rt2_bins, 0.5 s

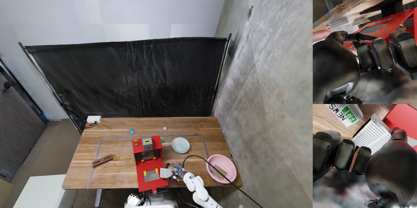R 343 -133 150, -2 47 -88, -100 6 6, 64, tips -3 -121 247, -4 -201 248, 13 -140 144, 30 -147 140, 45 -146 122. L 223 47 71, 53 -66 -53, 72 3 69, 13, tips -36 147 235, -37 168 234, -17 145 148, 0 151 137, 18 158 128. Camera -85 -9 1340, 71 -4 -71, -5 -100 1

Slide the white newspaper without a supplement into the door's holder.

0 116 181 131 110 148 163 198 128 128 128 128 128 128 128 128 128 128 128 128 128 128 128 128 128 128 128 128 128 255 128 128 128 128 128 128 128 128 128 128 128 128 128 128 128
